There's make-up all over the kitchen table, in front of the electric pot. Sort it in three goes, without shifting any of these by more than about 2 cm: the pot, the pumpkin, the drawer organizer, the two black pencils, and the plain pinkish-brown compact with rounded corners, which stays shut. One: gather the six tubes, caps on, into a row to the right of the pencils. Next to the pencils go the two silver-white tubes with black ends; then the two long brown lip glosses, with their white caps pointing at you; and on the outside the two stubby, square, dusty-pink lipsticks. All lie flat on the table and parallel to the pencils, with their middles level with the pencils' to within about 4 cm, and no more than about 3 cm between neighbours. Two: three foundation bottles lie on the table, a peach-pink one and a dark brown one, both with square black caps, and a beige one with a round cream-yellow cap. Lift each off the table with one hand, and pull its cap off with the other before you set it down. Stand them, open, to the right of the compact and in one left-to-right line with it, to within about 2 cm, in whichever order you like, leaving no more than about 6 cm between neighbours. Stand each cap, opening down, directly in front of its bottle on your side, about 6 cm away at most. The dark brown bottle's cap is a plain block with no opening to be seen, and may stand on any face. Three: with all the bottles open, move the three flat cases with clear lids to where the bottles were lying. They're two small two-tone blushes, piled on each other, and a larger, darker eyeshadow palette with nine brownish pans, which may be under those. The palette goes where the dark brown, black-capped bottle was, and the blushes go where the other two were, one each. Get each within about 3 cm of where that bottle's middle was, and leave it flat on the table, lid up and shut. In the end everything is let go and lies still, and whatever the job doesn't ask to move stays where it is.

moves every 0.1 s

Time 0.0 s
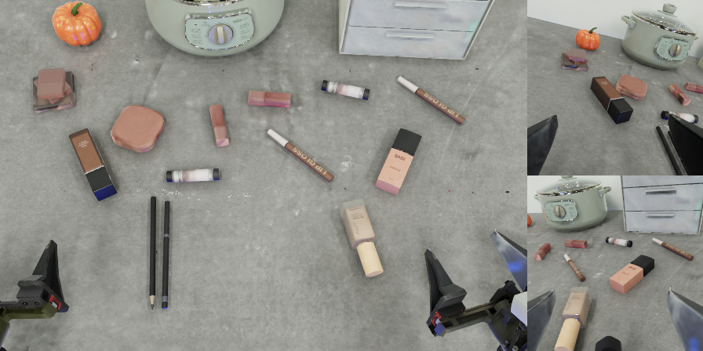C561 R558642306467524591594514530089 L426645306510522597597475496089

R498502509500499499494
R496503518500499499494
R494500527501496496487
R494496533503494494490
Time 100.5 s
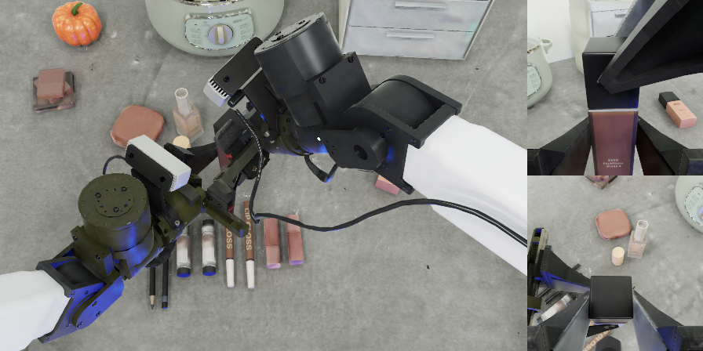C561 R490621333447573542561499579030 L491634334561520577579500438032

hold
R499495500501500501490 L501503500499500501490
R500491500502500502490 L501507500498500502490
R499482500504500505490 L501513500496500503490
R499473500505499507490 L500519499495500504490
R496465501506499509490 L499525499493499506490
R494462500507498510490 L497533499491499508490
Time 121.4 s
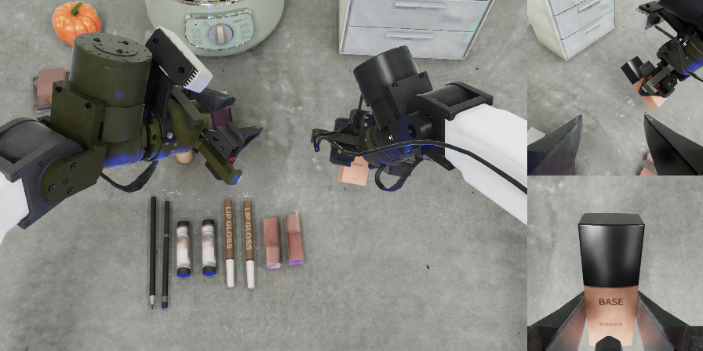C561 R531655344483591538598521493036 L494620337567554551560500420049

R482485508524490502490
R481484508524490502490
R481483509524490502490
R481482508524490503490
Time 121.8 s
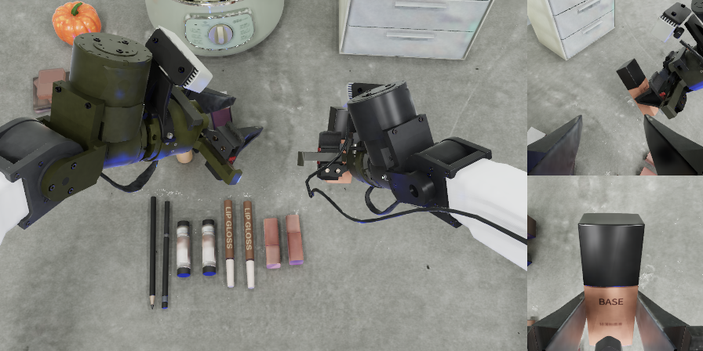C561 R524652344475578557597523512036 L494620337567554551560500420049

R481481507524490503490
R480480507524490503490
R480479507525490503490
R480478506525490503490
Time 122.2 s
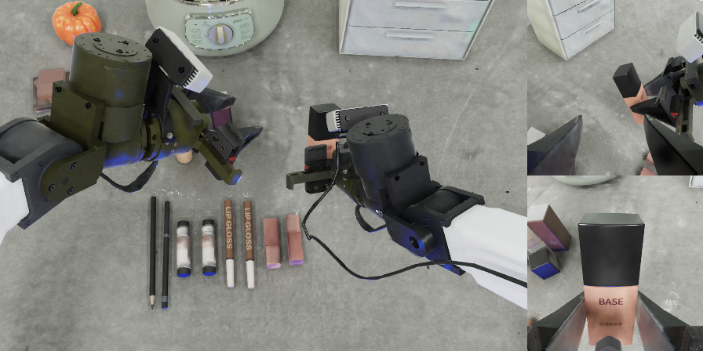C561 R518649343464562570593520530036 L494620337567554551560500420049

R481477506525490503490
R480476505525490503490
R480477504525489504490
R479478502524489504490
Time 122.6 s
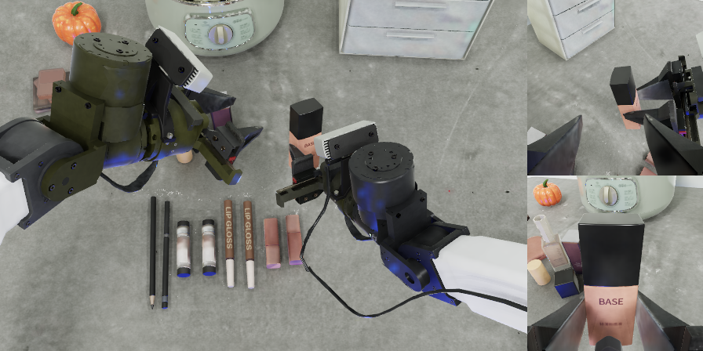C561 R512645343454541578588512546036 L494620337567554551560500420049

R479477501522490504490
R480477500519492503490
R484480500515494503490
R488484500512495503490
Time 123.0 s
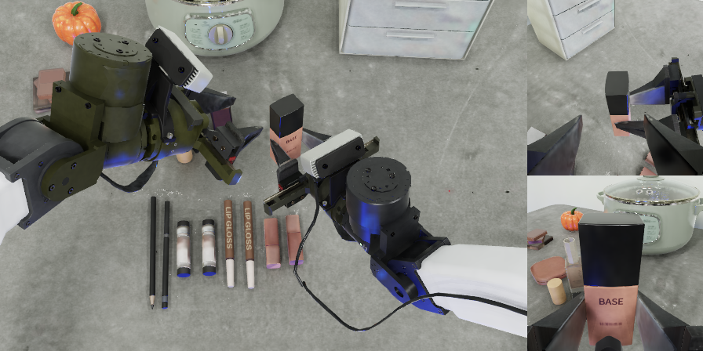C561 R506640343445525580583504555036 L494620337567554551560500420049

R493488500508497502490
R493489499506498502490
R492489499505498502490
R492489500505498502490
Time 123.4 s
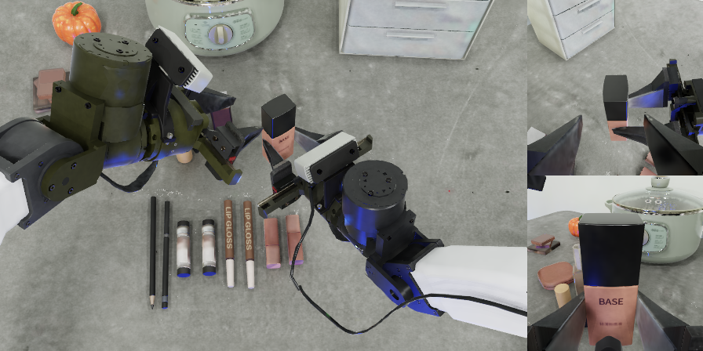C561 R503639342443522579582502558036 L494620337567554551560500420049

R492488500505499502490
R492488500505499502490
R494490500504499502490
R498492501503500502490
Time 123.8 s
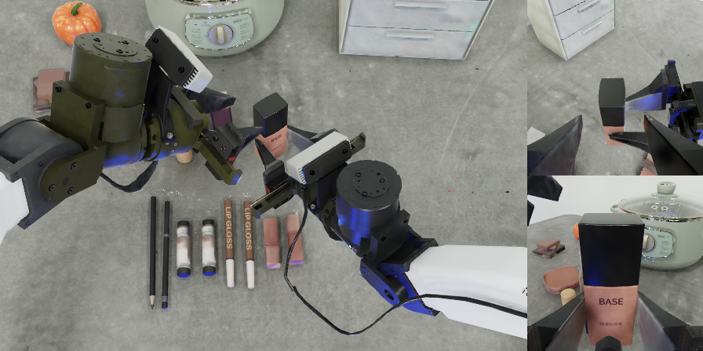C561 R501638342442521579581502559036 L494620337567554551560500420049

R499493501503500502490
R499493501503500502490
R499492501503500502490
R499492501503500502490
R500494501
